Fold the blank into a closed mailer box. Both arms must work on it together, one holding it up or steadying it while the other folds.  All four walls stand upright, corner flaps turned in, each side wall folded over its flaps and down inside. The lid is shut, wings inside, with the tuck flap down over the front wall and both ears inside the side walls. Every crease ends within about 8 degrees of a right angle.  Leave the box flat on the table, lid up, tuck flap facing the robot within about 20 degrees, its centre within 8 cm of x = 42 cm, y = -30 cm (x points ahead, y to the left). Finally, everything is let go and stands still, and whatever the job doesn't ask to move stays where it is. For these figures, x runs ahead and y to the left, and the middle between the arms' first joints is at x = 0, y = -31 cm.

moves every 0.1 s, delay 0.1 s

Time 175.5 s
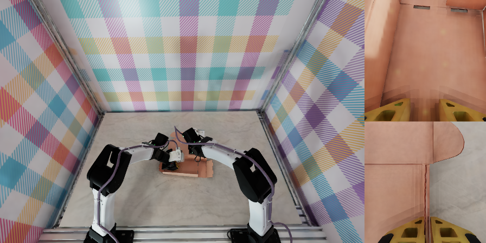C550 R519699362509583555600496491001 L494713342567575502500503400024

R496489509504500503499 L496509494497500503500
R496489509504500503499 L496509494497500503500
R496489509504500503499 L496508494497500503500
R496489509504500503499 L496509494497500503500
R497489509504500503499 L496509494497500503500
R496489509504500503499 L496509495497500503500
R496489509504500503499 L496508494497500503500
R496489509504500503499 L496508494497500503500
R496489509504500503499 L496509494497499503500
R496489509504500503499 L496509494497499503500
R496489509504500503499 L496509494497500503500
R496489509504500503499 L496509494497500503500
R497490509504500503499 L496508494497500503500
R497490508504500503499 L496509494497500503500
R497493505502500502539 L495509494497500503500
R497495502500499502539 L496509494497500503500
R500497498492500503526 L496508494497500503500
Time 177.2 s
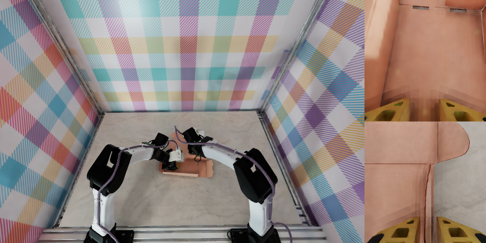C550 R517698362504584555600499493026 L494713342567574502500503400024

R506503493484500503500 L495508494497499503500
R511509488477501503500 L495509494497499503500
R517518483472502501500 L496509494497500503500
R522527480469502499500 L496509494497500503500
R521535477466502498500 L495508494497500503500
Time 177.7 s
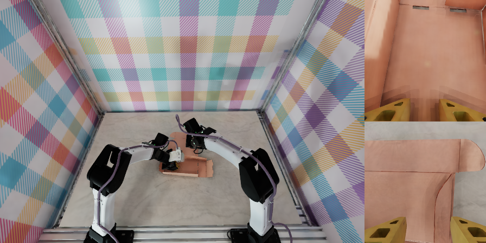C550 R513689364491587548599512497039 L494713342567574502500503400024

R520539478466502498500 L495509494497500503500
R519537481468502498500 L496509494497500503500
R522524477475501498500 L496508494497499503500
R524512472482501498500 L495509494497499503500
R523506464486501497500 L495509494497500503500
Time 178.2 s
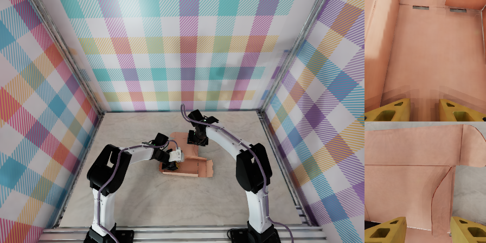C550 R514689364482595525598520493039 L494713342567574502500503400024

R522498459489501498500 L496509494497500503500
R522499466493494497500 L496509494497500503500
R522506475495488495500 L495509494497499503500
R522516482496483493500 L496508494497500503500
R523524484496480492500 L495509494497500503500
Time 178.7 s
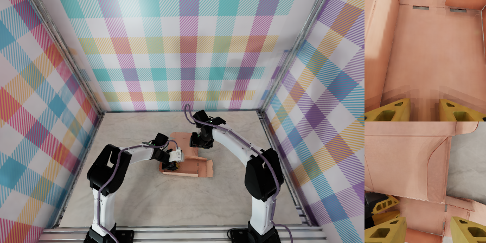C550 R516683356477595522597524498039 L494713342567574502500503400024

R524523486497479492500 L495508494497500503500
R522518489499478493500 L496508494497499503500
R520514491501477494500 L495509494497499503500
R519514491501477495500 L495509494497500503500
R519516490500477494500 L495509494497500503500
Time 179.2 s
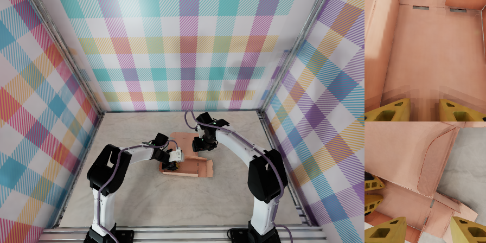C550 R520686352475595517594520528039 L494713342567574502500503400024

R519517490500477494500 L496509494497500503500
R518519490500477494500 L496508494497499503500
R519519489500477495500 L495509494497499503500
R518519489500477495500 L495509494497500503500
R518519490500476495500 L495509494497500503500
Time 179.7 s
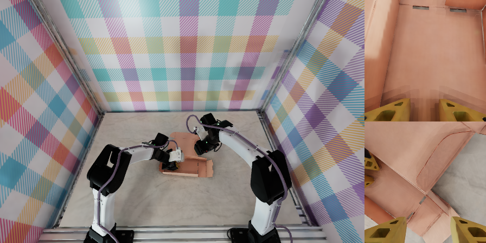C550 R522687351472595515582516554039 L494713342567574502500503400024

R516520490500476495500 L496509494497500503500
R516521490500476495500 L496509494497499503500
R516522489500477495500 L495509494497499503500
R515522489499477495500 L495509494497500503500
R514522489499477495500 L495509494497500503500
